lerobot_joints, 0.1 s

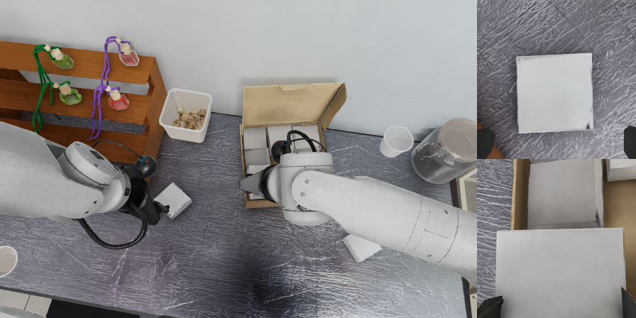R joints -28 -51 2 -115 127 21 -67, 381 -5 96, 33 23 -91, 23 -96 -16, 62. L joints 131 49 -86 -132 -111 6 11, 301 225 105, 25 -18 -95, -59 -81 0, 75. Camera 106 9 815, 40 7 -91, 17 -99 0
{"right_j1.pos": -28.4, "right_j2.pos": -50.8, "right_j3.pos": 2.2, "right_j4.pos": -115.2, "right_j5.pos": 127.4, "right_j6.pos": 21.0, "right_j7.pos": -66.8, "right_grip.pos": 75, "left_j1.pos": 130.8, "left_j2.pos": 49.4, "left_j3.pos": -85.6, "left_j4.pos": -131.6, "left_j5.pos": -111.1, "left_j6.pos": 5.7, "left_j7.pos": 10.7, "left_grip.pos": 91}

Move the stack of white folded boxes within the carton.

{"right_j1.pos": -29.9, "right_j2.pos": -51.4, "right_j3.pos": 1.7, "right_j4.pos": -111.5, "right_j5.pos": 124.9, "right_j6.pos": 21.3, "right_j7.pos": -62.7, "right_grip.pos": 70, "left_j1.pos": 130.8, "left_j2.pos": 49.4, "left_j3.pos": -85.6, "left_j4.pos": -131.6, "left_j5.pos": -111.1, "left_j6.pos": 5.7, "left_j7.pos": 10.7, "left_grip.pos": 91}
